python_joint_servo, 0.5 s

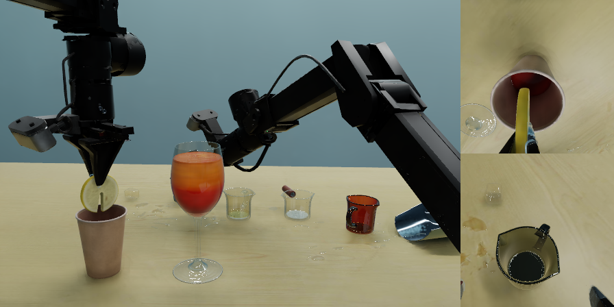R joints 29 142 118 -13 -23 -18, 543 75 78, 45 70 -55, 85 -53 1, 87. L joints -24 88 82 -84 1 -160, 239 192 149, -1 0 -100, 70 72 -1, 7. Camera -332 -7 320, 97 2 -23, 2 -100 0
right.servo_j([0.514, 2.470, 2.061, -0.222, -0.398, -0.322])
right.gripper.move(0.087)
left.servo_j([-0.418, 1.537, 1.429, -1.462, 0.011, -2.788])
left.gripper.move(0.007)

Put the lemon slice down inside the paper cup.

right.servo_j([0.553, 2.785, 2.513, -0.385, -0.362, -0.300])
right.gripper.move(0.083)
left.servo_j([-0.419, 1.540, 1.172, -1.194, 0.011, -2.787])
left.gripper.move(0.000)
